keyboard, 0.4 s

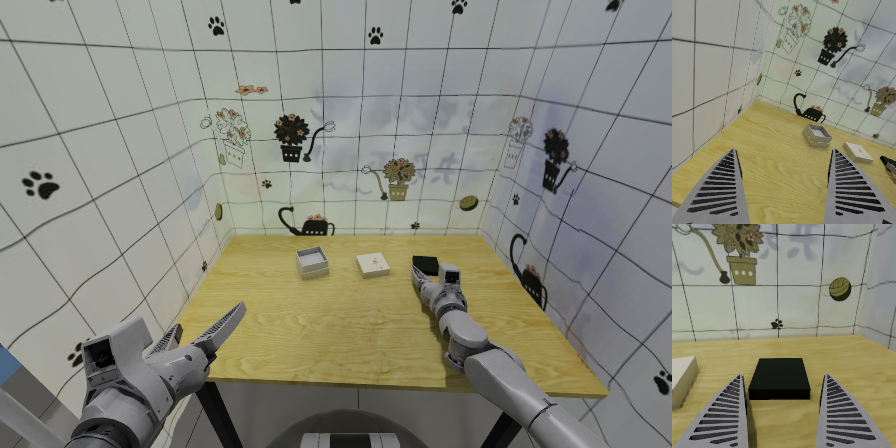R 296 572 660, 12 25 96, 99 0 -12, 100. L -238 412 340, -1 34 94, 94 -31 13, 118. Base. Camera 596, 0 52 86, 100 1 0

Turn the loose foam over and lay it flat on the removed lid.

R> d1 f9 w11 i1 x8
